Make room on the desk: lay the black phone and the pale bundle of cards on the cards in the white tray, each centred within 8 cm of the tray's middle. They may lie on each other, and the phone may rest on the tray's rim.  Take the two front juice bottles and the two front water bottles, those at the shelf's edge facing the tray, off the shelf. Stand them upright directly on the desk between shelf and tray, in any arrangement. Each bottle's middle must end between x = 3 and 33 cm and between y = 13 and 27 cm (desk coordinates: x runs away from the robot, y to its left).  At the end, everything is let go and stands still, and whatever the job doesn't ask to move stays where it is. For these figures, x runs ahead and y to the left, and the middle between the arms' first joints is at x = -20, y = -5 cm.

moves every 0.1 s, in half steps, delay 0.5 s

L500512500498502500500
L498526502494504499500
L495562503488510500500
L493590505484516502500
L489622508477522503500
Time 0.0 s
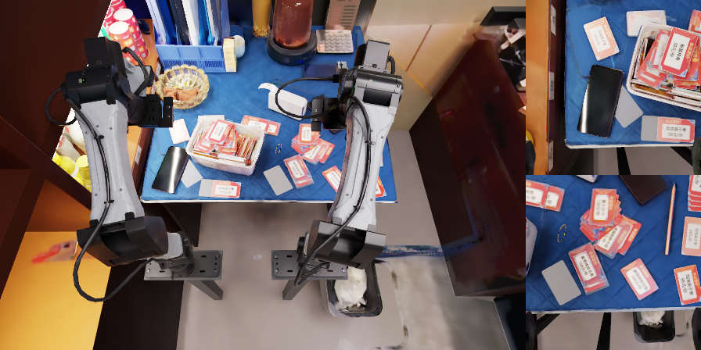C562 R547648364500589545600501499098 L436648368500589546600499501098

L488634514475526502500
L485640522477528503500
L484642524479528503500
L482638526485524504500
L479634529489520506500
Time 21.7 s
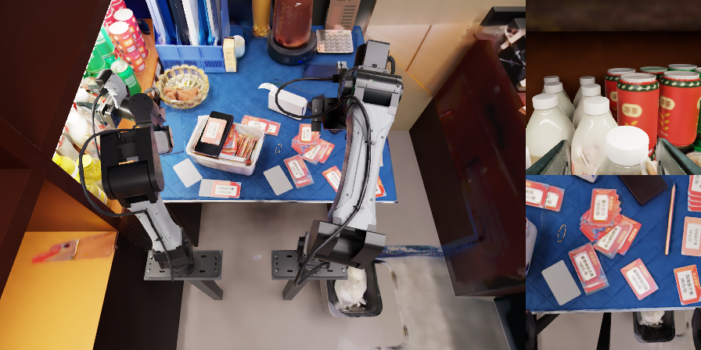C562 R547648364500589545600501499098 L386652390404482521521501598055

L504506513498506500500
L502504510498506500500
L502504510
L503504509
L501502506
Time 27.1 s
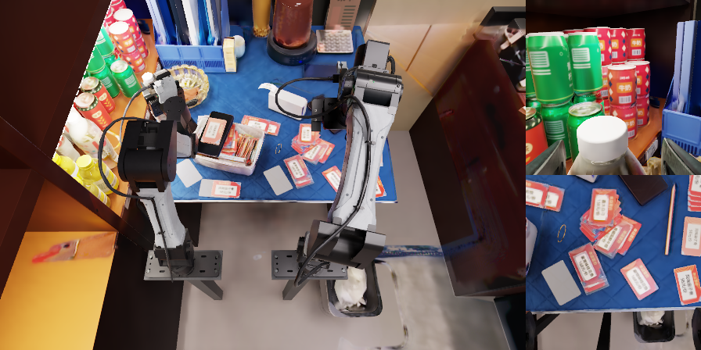C562 R547648364500589545600501499098 L422666417441485579580504560060

L416488348496462501500
L408490375496460501500
L402494402494458499500
L415504445490464498500
L434512470488472498500
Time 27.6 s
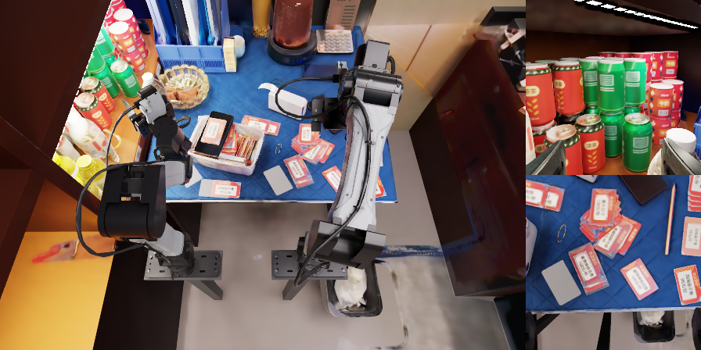C562 R547648364500589545600501499098 L415655386429481568569500572060

L464506486492484499500
L479500495496490499500
L488488496500494502500
L491486495
L491484495502494502500
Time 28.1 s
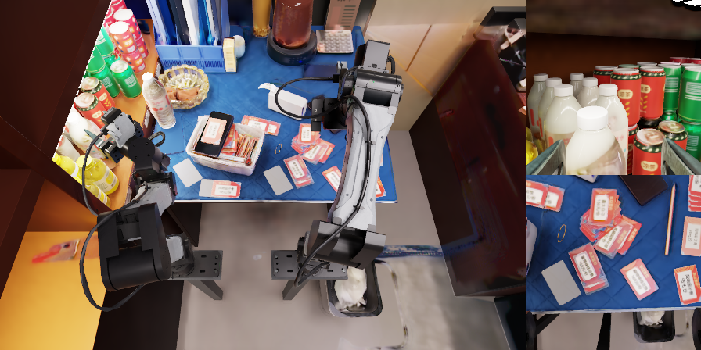C562 R547648364500589545600501499098 L399653368415481550551500586060

L491482493502494502500
L493482495
L495486495
L497492495
L499496496
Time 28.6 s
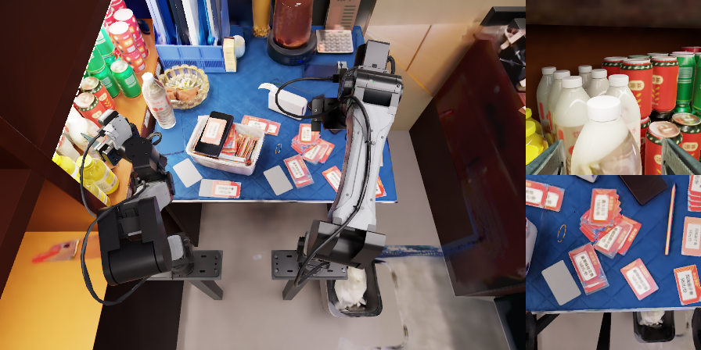C562 R547648364500589545600501499098 L397655368414483549549502587060

hold
hold
hold
hold
hold
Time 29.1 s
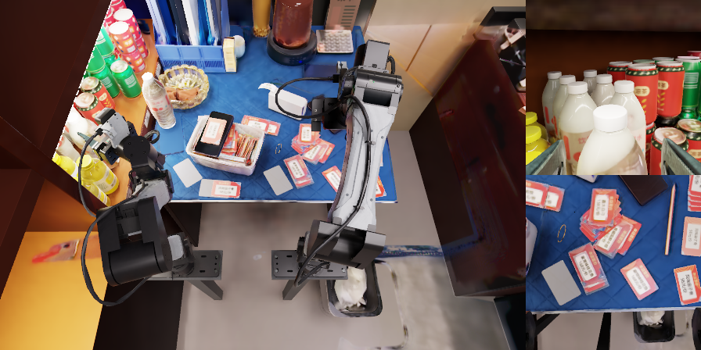C562 R547648364500589545600501499098 L396653367413482546547502588060

hold
hold
hold
L493498505
L484500510
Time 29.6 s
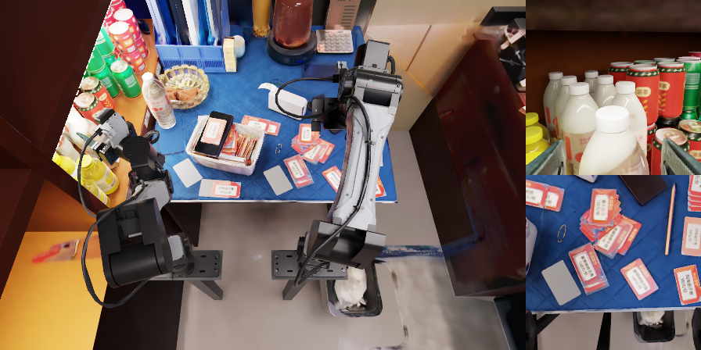C562 R547648364500589545600501499098 L396653367413482546547502588060

L467500519
L455506532
L452508537500506498500
L456508538500508498500
L469508534502510498500
L475508531500510498500
L488510525500510498500
L495508517502508498500
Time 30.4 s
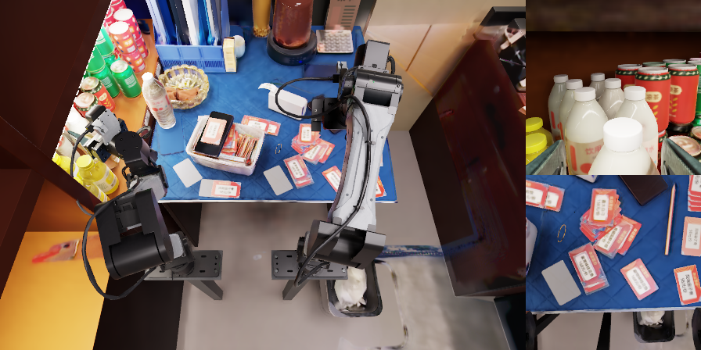C562 R547648364500589545600501499098 L389652368411482543543503590060

L502510514500506498500
L502512512
L502510510
L502510510
L503506509
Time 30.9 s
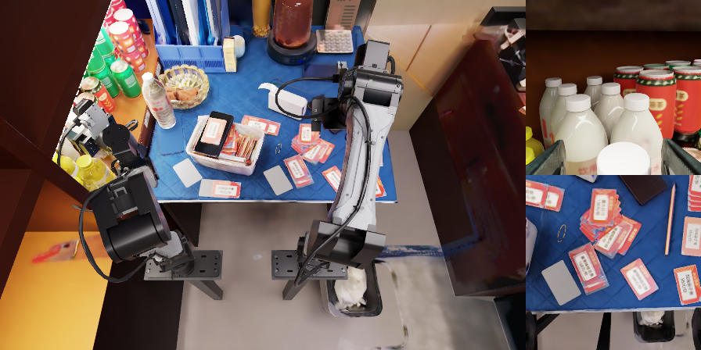C562 R547648364500589545600501499098 L383652372412482544544502590060

L503502507
hold
hold
hold
L500496498
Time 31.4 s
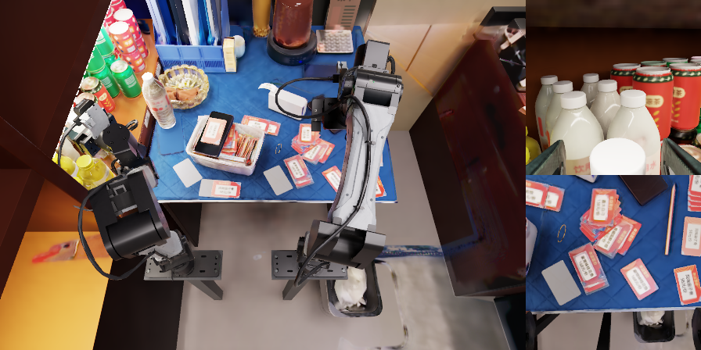C562 R547648364500589545600501499098 L383653373413483545546503589060

L500496498
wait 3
L500498500502500500460
L500498500500500500460
L500500500500500500460
L498500500500500500471
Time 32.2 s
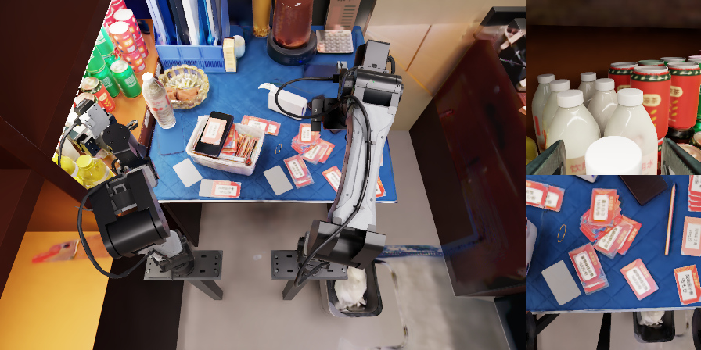C562 R547648364500589545600501499098 L383654373413483546546502589060

L498500498500500500472
L500500500500500500472
L504474499509502505490
L505446495521502511490
L507416493528502514490
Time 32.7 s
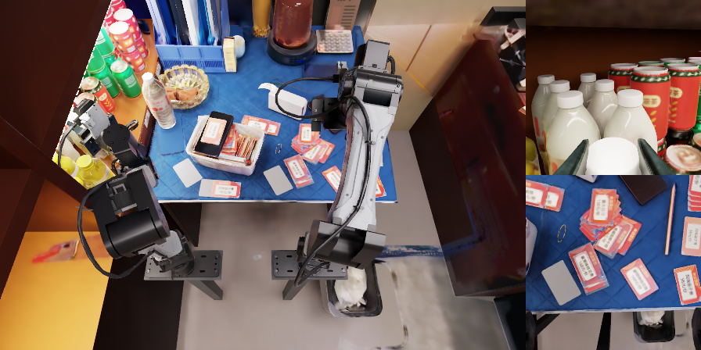C562 R547648364500589545600501499098 L383653373413483546546502589029

L510386489536504518490
L523384497536510518490
L534382503538514518490
L560386515538526518490
L585390529536538518490
L607394541538544516490
L619400544538546514490
L626410548537542510490
L627416546535536507490
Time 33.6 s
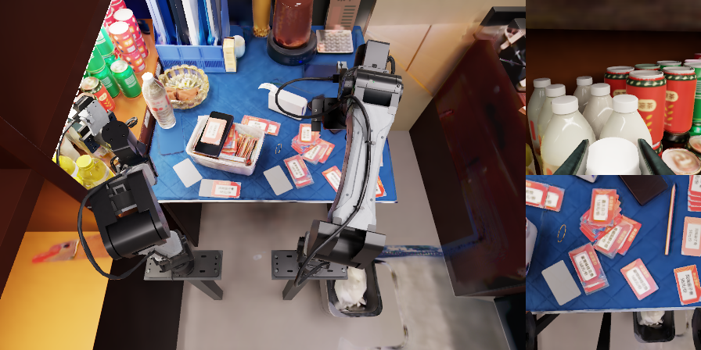C562 R547648364500589545600501499098 L384652375414483548548502587029

L625418545536532505490
L617420544536526501490
L596420535538520502490
L579418524542516500490
L546432505543508498490
